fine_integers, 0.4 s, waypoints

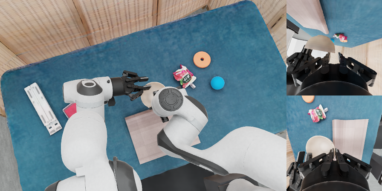R 439 13 177, 14 1 -99, -99 -6 -14, 6. L 551 42 186, -1 -93 -36, 98 6 -18, 30. Camera 250 125 1206, 24 -6 -97, -25 -97 0
43915,1297,17686,-22127,20780,-1424,579,55113,4238,18617,13638,16328,-11309,2998

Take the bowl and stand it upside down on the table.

43921,1289,17698,-22123,20797,-1439,28,55190,2014,17806,13578,16346,-11288,3015
